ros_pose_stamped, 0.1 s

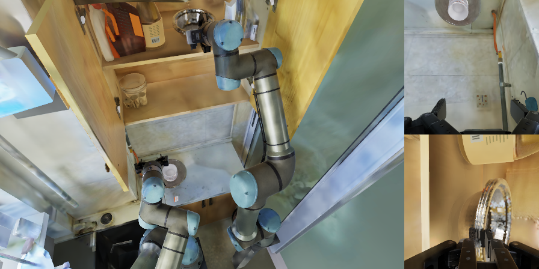R 580 -40 1099, 93 0 -36, 36 0 93, 16. L 377 267 638, 84 0 -54, 0 100 0, 88. Camera -224 203 1470, 62 -19 -76, -30 -95 0
right_pose: {position: {x: 0.5795, y: -0.0400, z: 1.0994}, orientation: {x: 0.584, y: 0.583, z: 0.398, w: 0.401}}
right_gripper: {position: 0.0156}
left_pose: {position: {x: 0.3768, y: 0.2666, z: 0.6384}, orientation: {x: -0.002, y: 0.878, z: 0.000, w: 0.479}}
left_gripper: {position: 0.0876}

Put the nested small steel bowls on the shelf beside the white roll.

right_pose: {position: {x: 0.5795, y: -0.0400, z: 1.0978}, orientation: {x: 0.583, y: 0.584, z: 0.398, w: 0.400}}
right_gripper: {position: 0.0000}
left_pose: {position: {x: 0.3768, y: 0.2666, z: 0.6385}, orientation: {x: -0.002, y: 0.878, z: 0.000, w: 0.479}}
